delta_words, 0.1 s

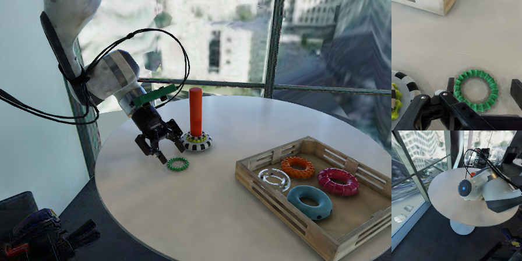R -64 426 635, 60 64 -49, -63 0 -78, 73. Camera 458, 0 48 88, 100 0 0

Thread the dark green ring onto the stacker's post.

R right 7 down 14 tipaway 0 open 1
